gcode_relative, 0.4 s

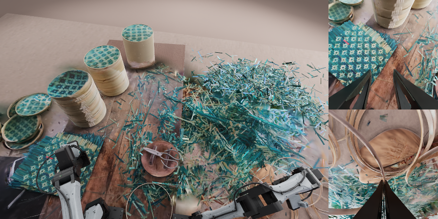R 206 -644 147, 4 -2 -100, -43 90 -4, 3. L 218 367 256, 54 33 -78, 53 -85 1, 47. Camera -28 -87 1111, 56 6 -82, 11 -99 0

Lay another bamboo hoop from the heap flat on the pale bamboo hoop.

T1 G91 G1 X76.8 Y95.3 Z13.9 A-0.4 B0.8 C28.2 S0.0
T2 G91 G1 X0.0 Y0.0 Z0.0 A0.0 B0.0 C0.0 S46.2
